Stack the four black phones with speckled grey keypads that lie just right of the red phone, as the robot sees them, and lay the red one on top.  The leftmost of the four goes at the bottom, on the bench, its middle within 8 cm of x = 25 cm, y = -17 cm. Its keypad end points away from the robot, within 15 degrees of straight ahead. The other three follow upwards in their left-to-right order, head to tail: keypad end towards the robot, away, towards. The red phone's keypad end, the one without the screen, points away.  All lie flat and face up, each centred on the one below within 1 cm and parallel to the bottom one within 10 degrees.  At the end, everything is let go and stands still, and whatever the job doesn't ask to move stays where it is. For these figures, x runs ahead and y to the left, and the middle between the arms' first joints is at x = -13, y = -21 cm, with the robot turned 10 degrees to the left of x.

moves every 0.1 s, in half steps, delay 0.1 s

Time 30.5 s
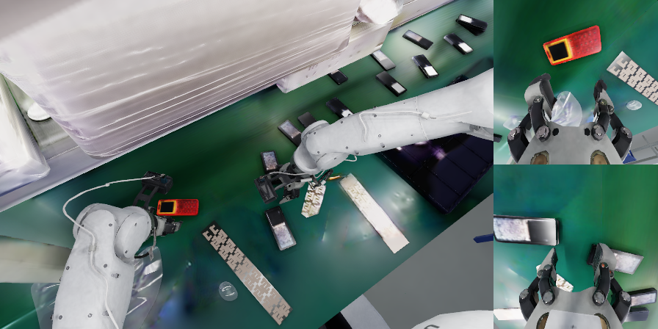C566 R528689310463592486463499593070e607576306 L450680284505596526597501477073e455607190

R499500518498540499500
R501500514498540499500
R500500516498538499500
R500502516498538499500
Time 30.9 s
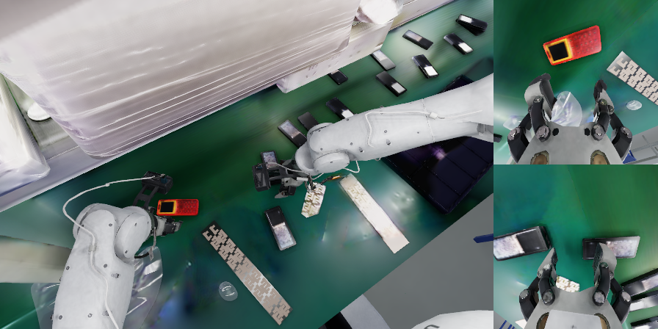C566 R527689315461592497492500600070e611578307 L450680284505596526597501477073e455607190

R499502518500540500500
R502502517498540499500e516522500
R500502516498538499500e516526500
R499502518497538501500
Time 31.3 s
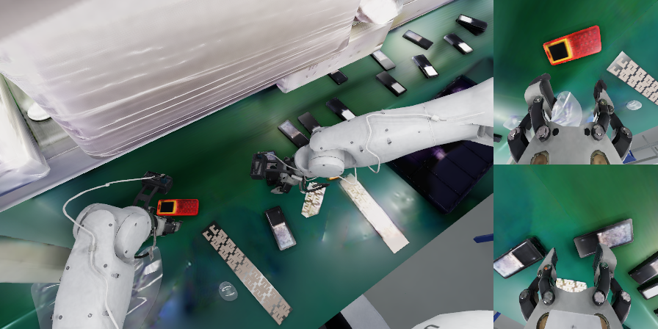C566 R528689320463592509521499598070e613581307 L450680284505596526597501477073e455607190

R498502515497538501500
R501502519498540499500
R499502518498540499500
R497502517500538500500
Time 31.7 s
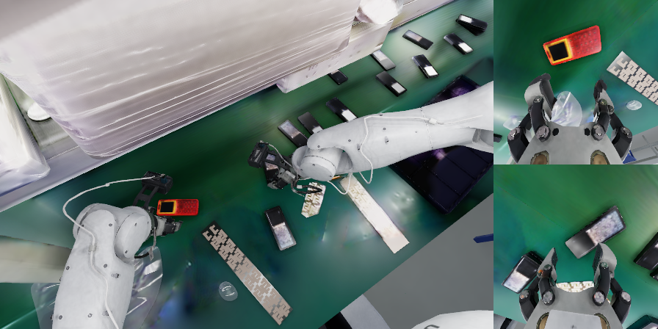C566 R528690324467593519549500587070e613585306 L450680284505596526597501477073e455607190

R495502516499538502500
R497502517499538502500
R496502519500538500500
R495502516498538499500e492534493
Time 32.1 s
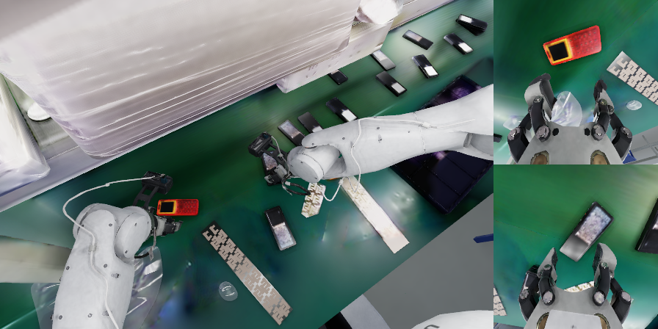C566 R528690328474593527571499570070e611589306 L450680284505596526597501477073e455607190

R495502516497538501500e491536492
R497506517497540501500
R497504517499536502500
R495504509499522502500
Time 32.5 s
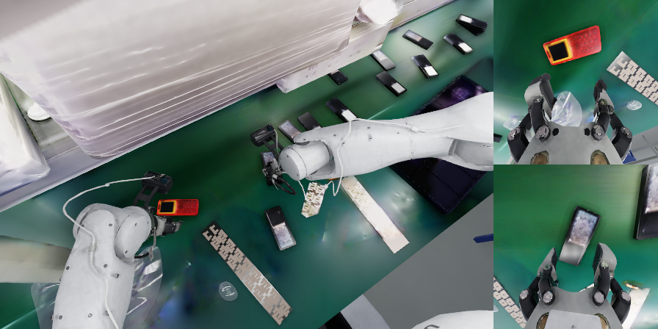C566 R528690332482593533588500548070e609594304 L450680284505596526597501477073e455607190

R497504505498518499500
R498502508498522499500
R496502511499524502500
R498504508499518502500
